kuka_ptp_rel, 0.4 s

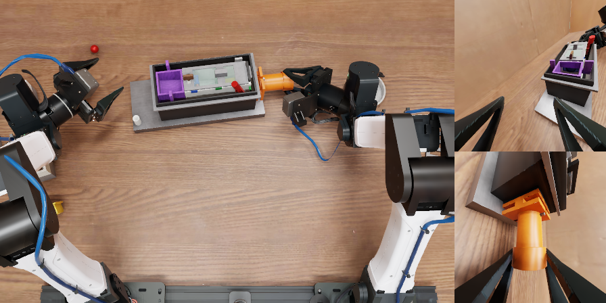R joints 2 124 56 38 -46 -92, 476 -112 52, 58 73 -35, 47 5 88, 43. L joints 24 109 50 30 64 45, 441 279 129, 71 -67 -21, -70 -65 -29, 74. Camera 28 35 895, 31 -1 -95, 0 -100 1

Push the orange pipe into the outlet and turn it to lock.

R: PTP_REL {A1 -0.16, A2 0.24, A3 0.50, A4 -0.48, A5 -0.04, A6 -0.07}
R: GRIP(0.0)
L: GRIP(73.9)
